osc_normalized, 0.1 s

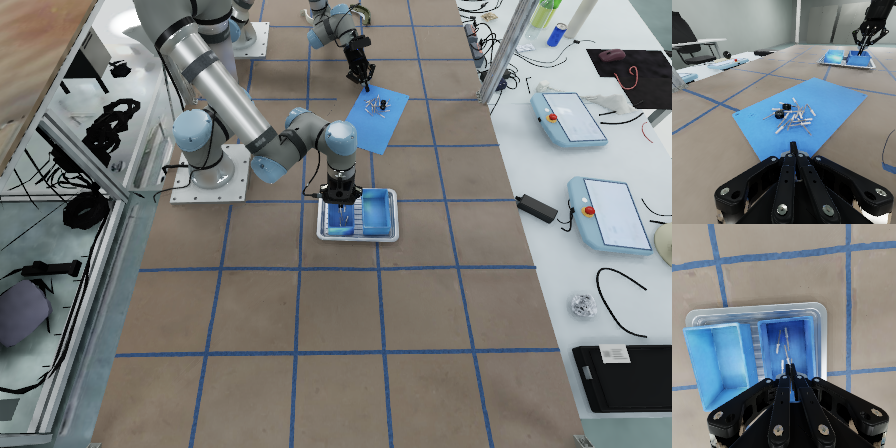R 439 -531 58, 0 0 -100, -100 9 0, 5. L 554 42 16, 36 -75 -56, -90 -43 0, 0. Camera 419 -1112 993, 0 48 -88, 100 -1 0

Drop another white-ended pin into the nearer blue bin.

[0.001, -0.001, 0.025, 0.000, 0.000, 0.000, 0.60, 0.000, 0.000, 0.000, 0.000, 0.000, 0.000, 1.00]
